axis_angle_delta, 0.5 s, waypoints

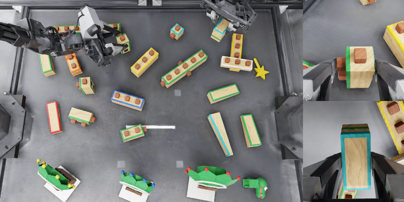R 296 -217 80, -2 -3 -100, -59 -81 4, 31. L 268 92 50, 36 -78 -51, -91 -42 2, 43. Camera -156 -1 806, 29 0 -96, 0 -100 0

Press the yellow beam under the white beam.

right position: -6.4 -5.6 1.1; rotation: 0.06 0.00 1.00 26.6; gripper: 0.0
left position: 0.1 -0.2 -0.1; rotation: -0.61 -0.76 -0.21 1.4; gripper: 5.3
